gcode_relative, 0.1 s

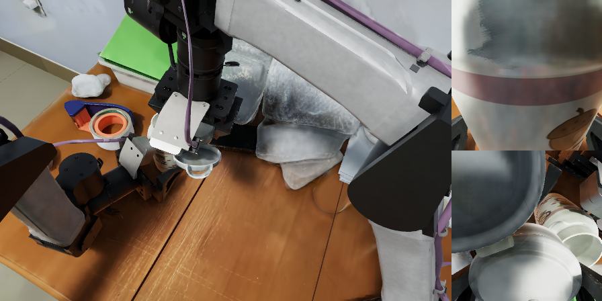R 337 -41 195, 5 4 -100, 49 87 6, 72. L 384 15 35, 52 -84 -13, -85 -53 1, 90. Camera 55 3 564, 51 -19 -84, -20 -97 10

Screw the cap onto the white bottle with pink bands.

T1 G91 G1 X-0.3 Y-0.2 Z1.6 A0.1 B-0.1 C0.0 S31.0
T2 G91 G1 X0.0 Y0.0 Z0.0 A0.0 B0.0 C0.0 S85.8
